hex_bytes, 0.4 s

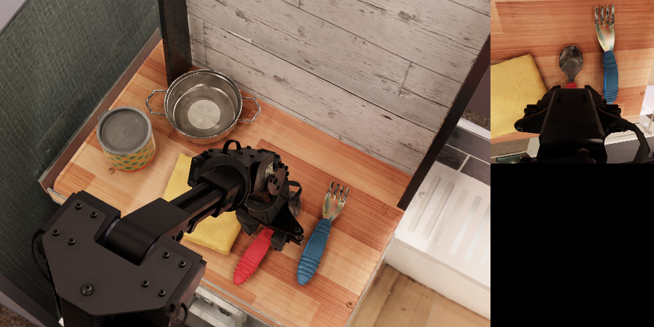R 26 814 275, 12 99 -8, 83 -14 -55, 30. Camera 835, 0 91 41, 100 0 0

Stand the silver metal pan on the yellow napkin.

9275725F68AE75EC4D7BE
